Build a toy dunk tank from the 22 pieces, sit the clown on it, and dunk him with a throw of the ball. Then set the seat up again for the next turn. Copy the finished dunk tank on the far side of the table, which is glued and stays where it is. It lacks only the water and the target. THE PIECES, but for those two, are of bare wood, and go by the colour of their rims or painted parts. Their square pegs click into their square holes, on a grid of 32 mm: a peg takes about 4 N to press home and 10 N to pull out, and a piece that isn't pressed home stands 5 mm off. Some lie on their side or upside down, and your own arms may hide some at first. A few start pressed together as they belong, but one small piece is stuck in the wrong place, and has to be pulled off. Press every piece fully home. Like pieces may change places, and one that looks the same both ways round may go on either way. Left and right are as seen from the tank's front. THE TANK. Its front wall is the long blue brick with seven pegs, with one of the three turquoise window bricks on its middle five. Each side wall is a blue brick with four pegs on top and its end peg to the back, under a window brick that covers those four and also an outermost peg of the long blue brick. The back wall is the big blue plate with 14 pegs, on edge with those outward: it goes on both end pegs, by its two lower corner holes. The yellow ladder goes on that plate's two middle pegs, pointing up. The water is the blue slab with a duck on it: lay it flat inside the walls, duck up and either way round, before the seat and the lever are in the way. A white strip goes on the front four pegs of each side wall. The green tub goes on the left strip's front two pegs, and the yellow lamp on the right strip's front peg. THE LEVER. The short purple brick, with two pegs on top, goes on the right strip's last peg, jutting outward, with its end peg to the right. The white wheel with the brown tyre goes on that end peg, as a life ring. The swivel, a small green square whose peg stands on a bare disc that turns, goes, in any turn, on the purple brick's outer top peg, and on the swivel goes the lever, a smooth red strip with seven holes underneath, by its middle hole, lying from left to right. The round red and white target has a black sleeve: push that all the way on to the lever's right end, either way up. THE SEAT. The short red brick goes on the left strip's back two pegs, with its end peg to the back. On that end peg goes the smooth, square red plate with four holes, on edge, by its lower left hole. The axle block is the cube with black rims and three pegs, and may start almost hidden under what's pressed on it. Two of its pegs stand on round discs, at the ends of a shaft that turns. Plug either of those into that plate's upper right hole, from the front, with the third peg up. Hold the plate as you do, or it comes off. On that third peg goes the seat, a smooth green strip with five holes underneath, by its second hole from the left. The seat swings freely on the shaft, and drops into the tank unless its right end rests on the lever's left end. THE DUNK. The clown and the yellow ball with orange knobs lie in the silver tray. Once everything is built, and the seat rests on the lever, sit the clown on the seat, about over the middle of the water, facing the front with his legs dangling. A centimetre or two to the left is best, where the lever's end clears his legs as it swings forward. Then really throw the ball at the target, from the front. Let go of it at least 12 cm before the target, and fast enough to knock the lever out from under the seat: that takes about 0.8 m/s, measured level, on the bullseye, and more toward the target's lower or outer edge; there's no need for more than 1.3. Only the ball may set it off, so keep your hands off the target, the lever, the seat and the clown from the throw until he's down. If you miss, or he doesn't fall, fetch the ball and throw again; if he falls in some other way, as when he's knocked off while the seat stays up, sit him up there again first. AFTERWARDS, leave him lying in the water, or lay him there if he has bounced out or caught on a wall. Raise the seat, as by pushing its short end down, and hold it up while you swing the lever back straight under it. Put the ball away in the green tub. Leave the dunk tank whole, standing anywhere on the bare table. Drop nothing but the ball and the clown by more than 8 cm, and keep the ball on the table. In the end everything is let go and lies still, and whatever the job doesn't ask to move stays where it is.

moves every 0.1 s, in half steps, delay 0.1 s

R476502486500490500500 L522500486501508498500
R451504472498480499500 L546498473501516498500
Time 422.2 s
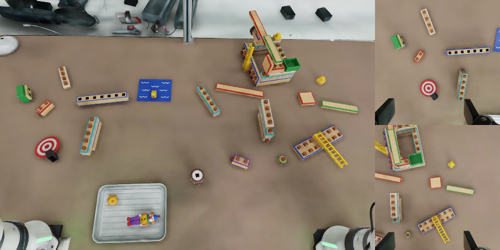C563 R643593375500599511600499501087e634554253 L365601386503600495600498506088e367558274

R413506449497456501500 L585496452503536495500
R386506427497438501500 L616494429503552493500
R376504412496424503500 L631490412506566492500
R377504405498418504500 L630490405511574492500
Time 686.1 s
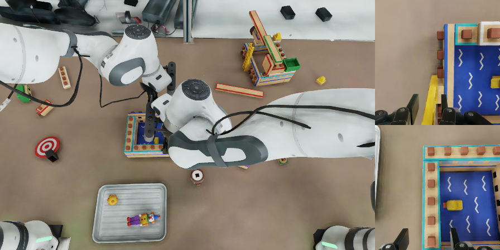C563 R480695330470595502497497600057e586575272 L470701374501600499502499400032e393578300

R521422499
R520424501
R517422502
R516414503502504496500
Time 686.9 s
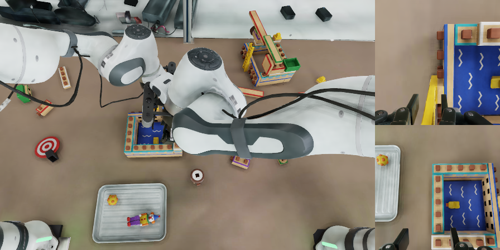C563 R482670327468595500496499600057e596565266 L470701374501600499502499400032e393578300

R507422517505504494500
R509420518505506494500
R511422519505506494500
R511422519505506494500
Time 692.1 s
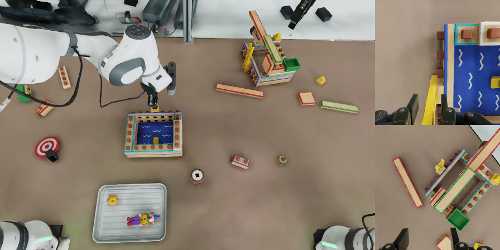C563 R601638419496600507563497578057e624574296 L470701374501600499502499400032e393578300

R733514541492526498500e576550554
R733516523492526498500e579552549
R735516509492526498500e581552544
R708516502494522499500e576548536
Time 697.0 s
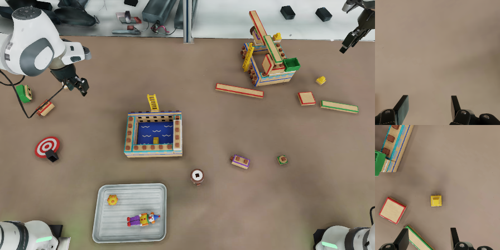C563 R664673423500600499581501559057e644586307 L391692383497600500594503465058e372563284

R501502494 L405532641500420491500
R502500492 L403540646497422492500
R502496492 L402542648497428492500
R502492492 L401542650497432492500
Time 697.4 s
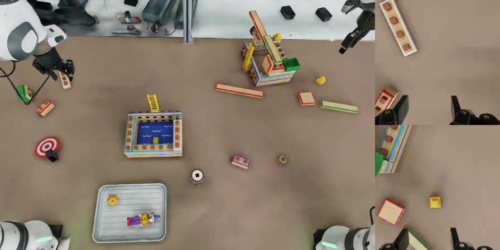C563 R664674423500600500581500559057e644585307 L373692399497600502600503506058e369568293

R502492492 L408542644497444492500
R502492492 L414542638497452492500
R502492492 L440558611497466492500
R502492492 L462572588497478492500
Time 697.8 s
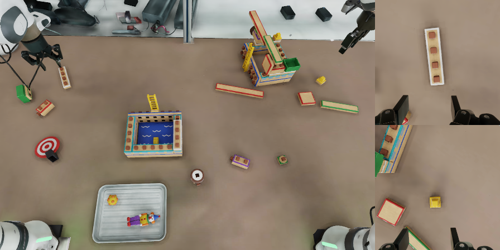C563 R664674423500600500581500559057e644585307 L356694416496600501594503535058e366578305

R502492492 L489578559500488491500
R502494492 L504574542500494491500
R501496494 L510554529500496491500
R500498496 L509534527502496492500
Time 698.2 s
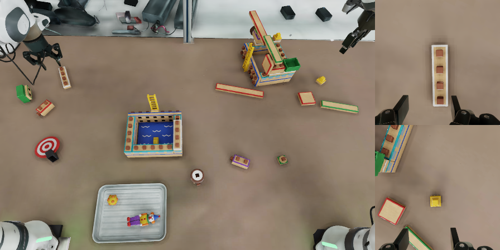C563 R664673423500600500581500559057e644585306 L352702422497600499591503541058e364587312

L509524527502498492500
L508520526502498492500
L508522524502498492500
L509524522502498492500
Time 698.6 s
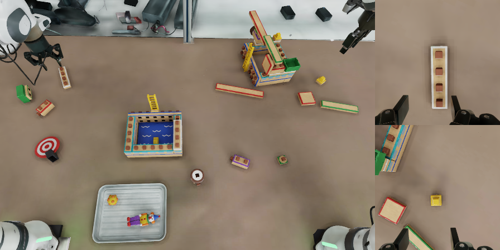C563 R664673422500600500581500559057e644584306 L352702422497600499591503541058e364588313

L508526520502498492500
L508526520502498492500
L508526520502498492500
L508526520502498492500
L508526520502498492500
L506524520501500494500
L505518518
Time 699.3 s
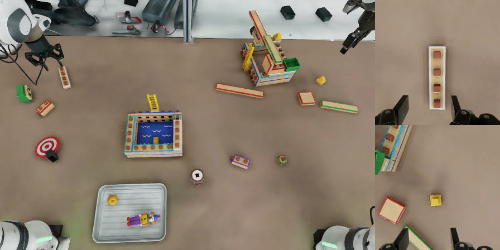C563 R664673422500600500581500558057e644584306 L353704423498600499591502542058e364589314

L504510515
L505502509
L504498506
L505496503
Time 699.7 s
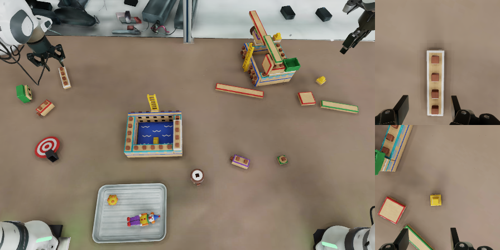C563 R664673422500600500581500558057e644584306 L353706425499600500590501543058e364591315

L505498503
L504498500
L504498500
L504498500
L504498500
L504498500
L504500500
hold
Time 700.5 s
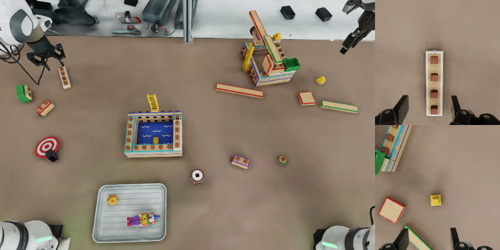C563 R664673422500600500581500559057e644584306 L353705425499600500590501543058e364591315

hold
hold
hold
L503520499
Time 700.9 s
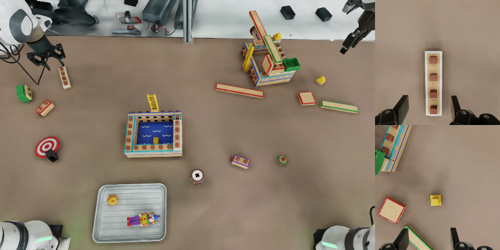C563 R664673422500600500581500558057e644584306 L353705425500600500591500542058e363591315

L503540499
L502560501
L502568505
L501566507
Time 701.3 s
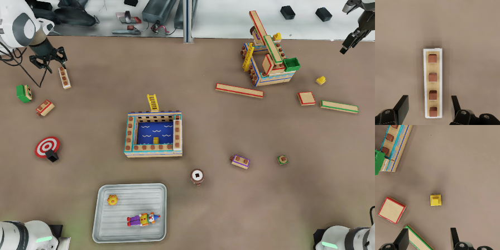C563 R664673422500600500581500558057e644584306 L354710424500600499591500542058e363593316

L500554509
L500540509
L500530509
L500522509
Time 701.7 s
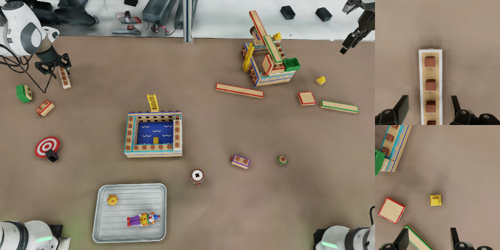C563 R664673422500600500581500558057e644584306 L354719424500600498591501542058e363597319

L500516509
L499514506
L499516506
L499518506
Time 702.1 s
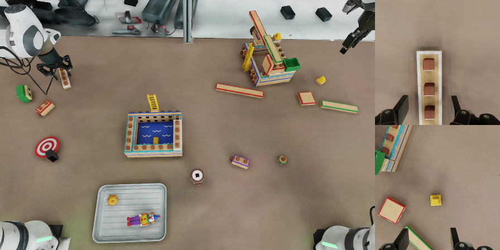C563 R664673422500600500581500558057e644584306 L354722424500600498591500542058e363599320

L499518506
L499512506
L499508506
L499502506
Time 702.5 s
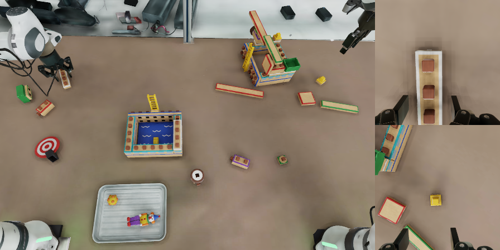C563 R664673422500600500581500558057e644584306 L354724424500600498591500542058e363600320

L499500506
L499500506
L499502506
L500502504
L500502504
L500502504
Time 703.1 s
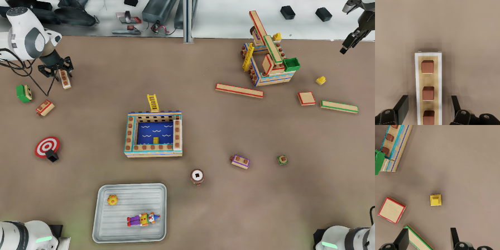C563 R664673422500600500581500558057e644584306 L354724425500600499591500542058e363601320

hold
hold
hold
hold
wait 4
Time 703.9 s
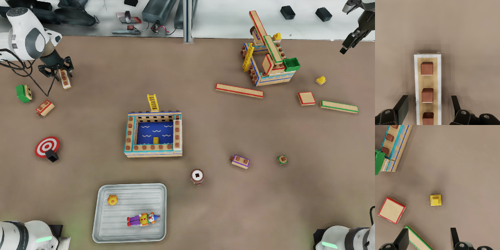C563 R664673422500600500581500558057e644584306 L354724425500600500591500542058e363601320

hold
L500500500500500500460
L500500500500500500460
L501500498500500500460
L501500498500500500460
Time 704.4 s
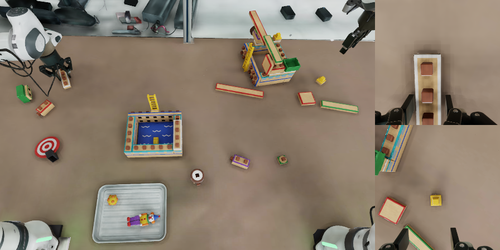C563 R664673422500600500581500558057e644584306 L354724425500600500591500542038e363601321

L501500498500500500469
L501500498500500500469
L501500498500500500469
hold
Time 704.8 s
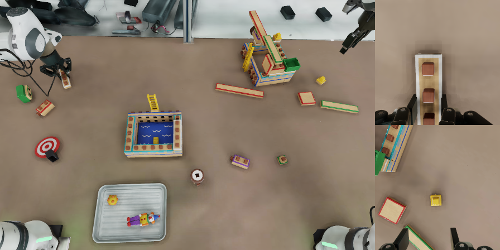C563 R664673422500600500581500558057e644584306 L354724425500600500591500542032e363601320

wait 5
L499474497
L499446497
L526424473500502500490
L553404446497504501490
L586412404496508500490
L610424369495510502490
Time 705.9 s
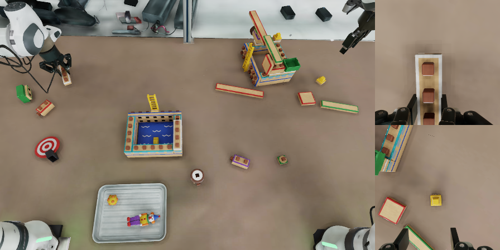C563 R664673422500600500581500558057e644584306 L358717426501600502592498540032e364596318

L620438347496512505490
L620448338497512505490
L615452335497512505490
L609452337499514506490
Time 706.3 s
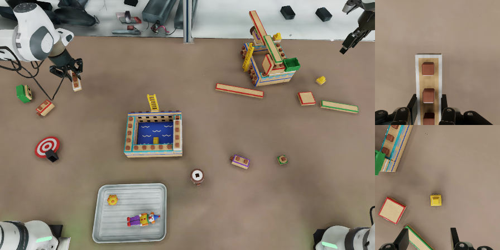C563 R664673422500600500581500558057e644584306 L378710410503600500595497532032e370582309

L605452342499514506490
L601452346501516507490
L599452350503516508490
L597452354503518508490
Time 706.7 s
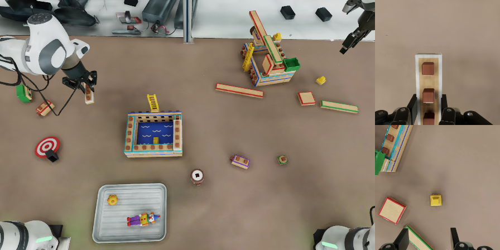C563 R664673422500600500581500558057e644584306 L399706391504600499597497524032e376571297

L596452355503518508490
L597454358505518509490
L596454360505516507490
L595456362505514507490
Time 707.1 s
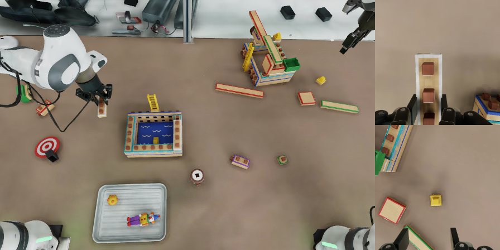C563 R664673422500600500581500558057e644584306 L418701372504600498599497513032e380564286

L595456364505514507490
L593456367505512507490
L587464375505510507490
L578472384506506505490
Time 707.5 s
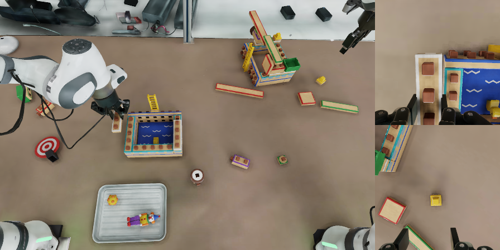C563 R664673422500600500581500558057e644584306 L437697353503600498600497504032e383560276

L544506417504502506490
L514538449505500504490
L489550477505498504490
L479552492505498504490
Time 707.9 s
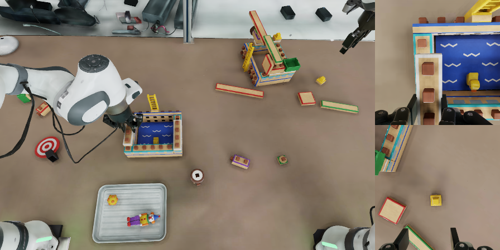C563 R664673422500600500581500558057e644584306 L448698341503600499600497501032e385559271

L481538498504498506490
L484524501502498505490
L485510504504496506490
L487502505505498504490
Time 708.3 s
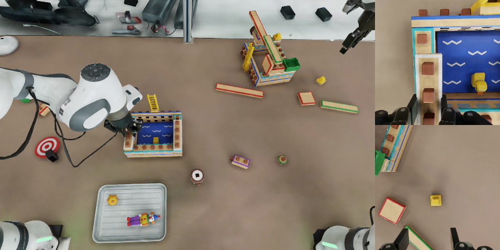C563 R664673422500600500581500558057e644584306 L447703340503600498600497501032e386560274

L487500505505498504490
L487500505505498504490
L485500504504498506490
L485500504504498506490
L485500504504498506490
L485500504504498506490
L485500504504498506490
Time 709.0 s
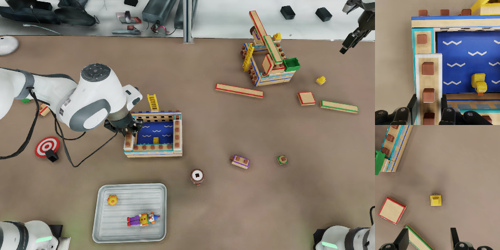C563 R664673422500600500581500558057e644584306 L447703340502600499600498501032e386560274

L488500501
L492500498
L495500496
L498500495
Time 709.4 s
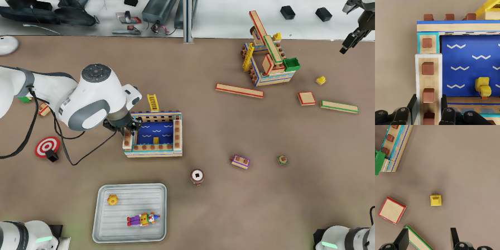C563 R664673422500600500581500558057e644584306 L446703341501600500600499502032e386560274

L498500495
L498500495
L497500496
L497500496
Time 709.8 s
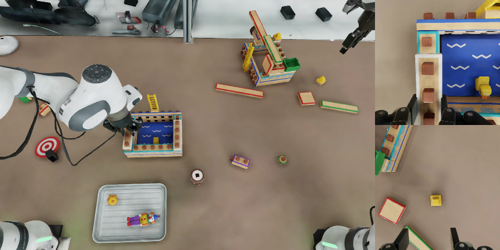C563 R664673422500600500581500558057e644584306 L446703341500600500600500502032e386560274

L496498498
L496498498
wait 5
L496502498501500498490
L495508497504502497490
L496506498
L497504501
hold
L502498505
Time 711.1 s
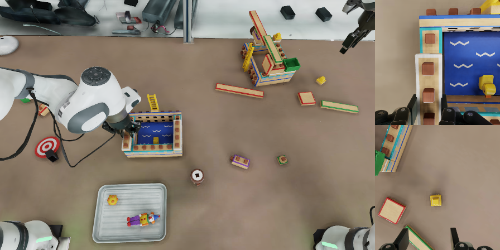C563 R664673422500600500581500558057e644584306 L445705340500600500600500502032e386560274

L502500505
L502502505
L502506505
L502508505
L503508504
L504508502
